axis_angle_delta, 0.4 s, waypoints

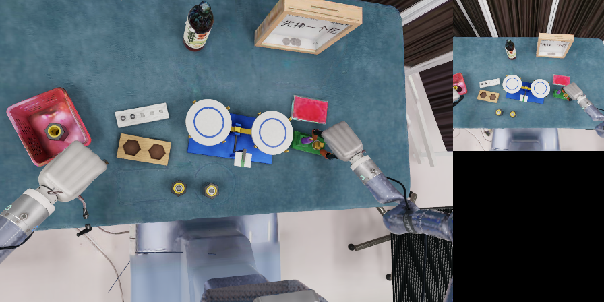R 406 -278 25, -13 23 -96, 87 49 0, 33, tips -14 95 124, -27 129 139, -29 76 89, -43 78 74, -58 79 61. L 336 366 150, -18 -18 -97, 69 -72 0, 0, tips 2 100 108, 24 105 137, 23 80 76, 40 82 68, 57 81 60. Camera 350 246 894, 5 -25 -97, -3 -97 25

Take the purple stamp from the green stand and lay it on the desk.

right position: 0.4 1.1 6.4; rotation: -0.57 -0.70 0.43 26.5; gripper: 4.0; thumb: 0.0 0.0 0.0; index: 0.0 0.0 0.0
left position: 0.0 0.0 0.0; rotation: 0.25 -0.49 -0.83 0.1; thumb: 0.0 0.0 0.0; index: 0.0 0.0 0.0
